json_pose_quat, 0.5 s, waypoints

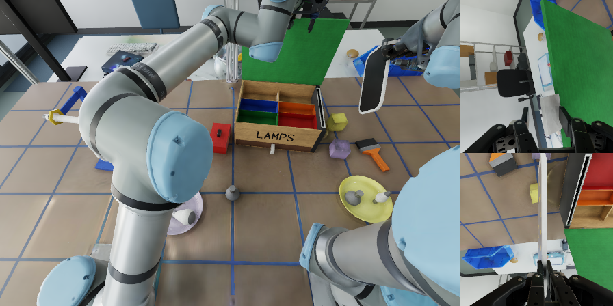R 591 -474 388, 61 -8 -79, 14 99 0, 7. L 771 -204 454, 80 -35 -49, -45 19 -87, 46. Camera 1 -5 750, 55 3 -83, 1 -100 -2
{"right": {"position": [0.591, -0.474, 0.388], "rotation": [0.324, 0.067, 0.943, -0.022], "gripper": 0.007}, "left": {"position": [0.771, -0.204, 0.454], "rotation": [0.277, -0.475, 0.720, -0.424], "gripper": 0.046}}

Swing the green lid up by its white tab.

{"right": {"gripper": 0.000}, "left": {"position": [0.811, -0.211, 0.453], "rotation": [0.281, -0.473, 0.718, -0.427], "gripper": 0.045}}
